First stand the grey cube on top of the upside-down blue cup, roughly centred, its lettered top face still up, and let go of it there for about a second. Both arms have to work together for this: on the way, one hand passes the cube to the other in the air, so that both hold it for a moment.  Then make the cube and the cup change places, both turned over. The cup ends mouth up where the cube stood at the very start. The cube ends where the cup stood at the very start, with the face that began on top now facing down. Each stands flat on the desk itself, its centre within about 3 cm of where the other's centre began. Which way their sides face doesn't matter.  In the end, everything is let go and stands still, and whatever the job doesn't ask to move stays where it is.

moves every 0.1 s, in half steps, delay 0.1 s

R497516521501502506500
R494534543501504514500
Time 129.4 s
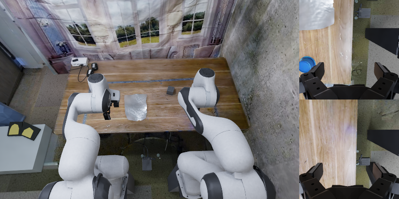C559 R566739380501600501503501400085e569654262 L439742372500600498506498400085e445655255

R489550564503506520500
R488564575501506522500
R487570581500506525500
R484570584500506525500
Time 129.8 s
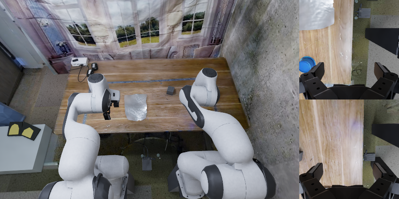C559 R565744387493600504499504400085e569652268 L439742372500600498506498400085e445655255

R482568587500506525500
R482566587500504525500
R483566589500504525500
R483566589502504524500
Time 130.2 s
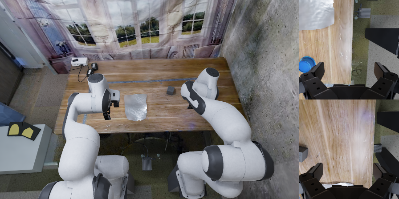C559 R563753397482598505495504400085e571648283 L439742372500600498506498400085e445655255

R485566590501506522500
R485566590501506522500
R485568590503506522500
R488568592503504522500
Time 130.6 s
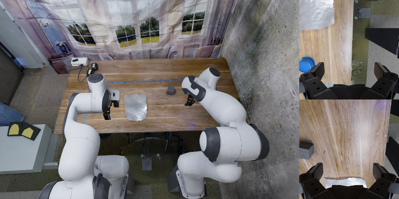C559 R561761408470595507491504401085e571647298 L439742372500600498506498400085e445655255

R490570591503504520500
R490570591503504520500
R490570593503506520500
R490572593505506519500
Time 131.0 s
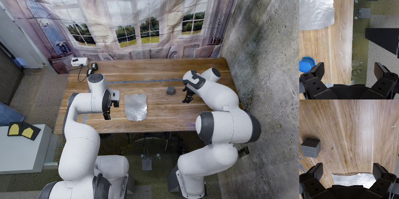C559 R559769418459591509487504401085e570649313 L439742372500600498506498400085e445655255

R490572593505506519500
R492572593503506520500
R494572592503506520500
R494570590503504520500
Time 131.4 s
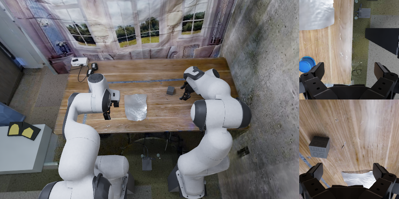C559 R557777429450586513482505402085e568653328 L439742372500600498506498400085e445655255

R493570588501504522500
R490566585502504524500
R490550568503502520500
R491546562502502518500
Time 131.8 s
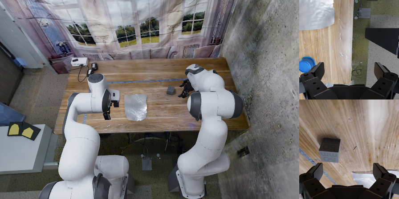C559 R557786440443581516478504402085e568660341 L439742372500600498506498400085e445655255

R489538554502502518500
R488534550502502518500
R491524539503500514500
R494520532504500516500
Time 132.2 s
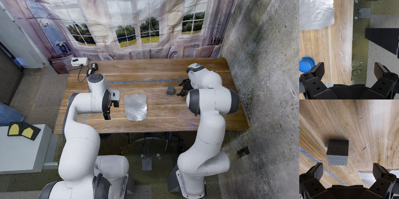C559 R556791446438577518476503403085e569666348 L439742372500600498506498400085e445655255

R492516527503502520500
R492514527504504524500
R494516526504506526500
R496518526505506528500
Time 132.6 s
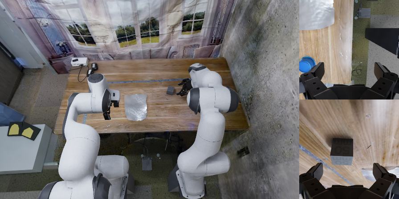C559 R555792449433572520474502404085e571669352 L439742372500600498506498400085e445655255

R494518526505506528500
R494518526507506527500
R493518529506506525500
R493514522505502519500
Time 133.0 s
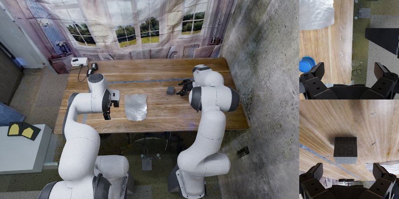C559 R555794451426563524470500405085e574672355 L439742372500600498506498400085e445655255

R494510518503500514500
R493506514504500509500
R493502514504500507500
R494500510503500505500
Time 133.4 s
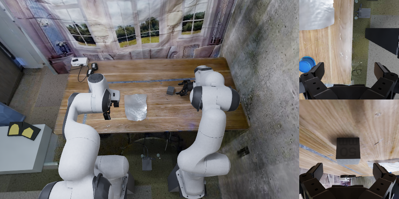C559 R555796453424560525469499405085e575674357 L439742372500600498506498400085e445655255

R496502509503498505500
R496502509
R496502507
R496504507
R496504507
R496504507
R498504507
R498504507
R498504507
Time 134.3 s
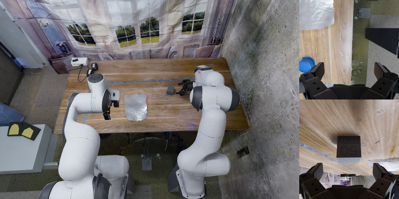C559 R554795453423559525469500405085e575675357 L439742372500600498506498400085e445655255

R499504504
R499502502
hold
hold
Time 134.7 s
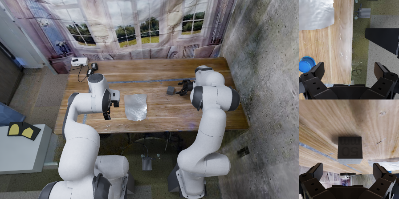C559 R554796454422557525469500405085e576676358 L439742372500600498506498400085e445655255

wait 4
R490512500
R482526502
R474540504
R472548505
R481544507499502496500
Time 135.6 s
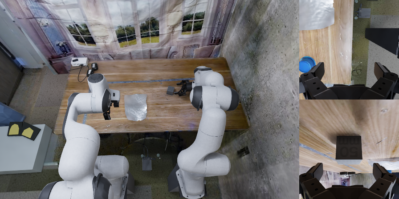C559 R551798454421556525470500405085e576677359 L439742372500600498506498400085e445655255

R488538509499504494500
R492532510500504494500
R495528512500504494500
R492528510500502492500
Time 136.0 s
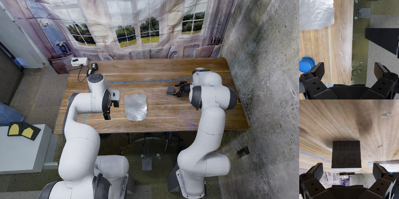C559 R549802454420555525469499405085e576679361 L439742372500600498506498400085e445655255

R492530510500502492500
R492532510500502492500
R490532509500502492500
R490534509500502492500
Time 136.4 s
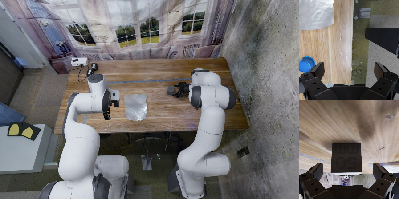C559 R547804454420555525469499405085e576681362 L439742372500600498506498400085e445655255

R494528508500502492500
R498522507500502492500
R500518508500502492500
R502514508500502492500
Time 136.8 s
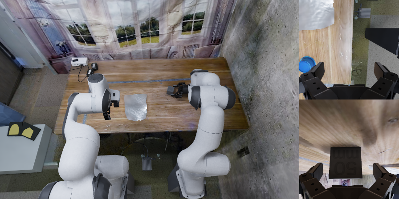C559 R546806454420554525469499405085e575682363 L439742372500600498506498400085e445655255

R502514508500502492500
R501514506500502492500
R501514506500502492500
R501514506500502492500
R501514506500502492500
R501516506500502492500
R499514504499500494500
R499510502
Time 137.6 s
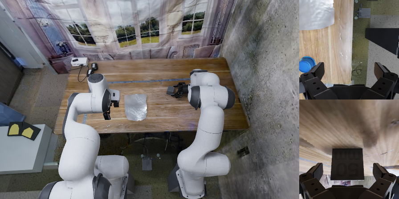C559 R546806455421556526469500405085e575682363 L439742372500600498506498400085e445655255

R500506502
R504506501
R504504501
R504504501
R504504501
R504506499
R504506499
R504506499
R504504499
R504504499
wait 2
R502502500499500496460
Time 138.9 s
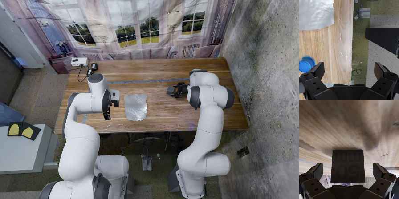C559 R546807455421556526469500405085e575683363 L439742372500600498506498400085e445655255

R500502500500500498460
R500502500500500498460
R500500498500500498460
R501500498500500498460
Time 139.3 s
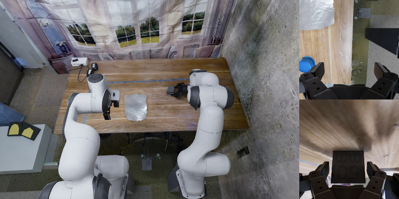C559 R546808455422557526468500405060e575683364 L439742372500600498506498400085e445655255

R501500498500500498460
R501500498498500499460
R501500498498500499460
R487472497498498499460
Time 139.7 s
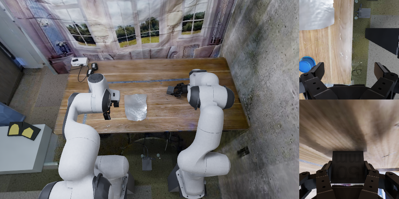C559 R546808456422557526468500405049e574682363 L439742372500600498506498400085e445655255

R474446496
R466428494498496499490
R459408492498494499490
R457398484498492499490
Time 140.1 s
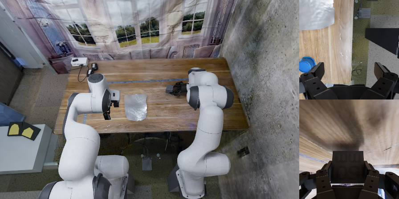C559 R543803457422557526469501405049e573681362 L439742372500600498506498400085e445655255

R464410478498494499490
R459414469496494499490
R454416462496492499490
R460432463496492499490
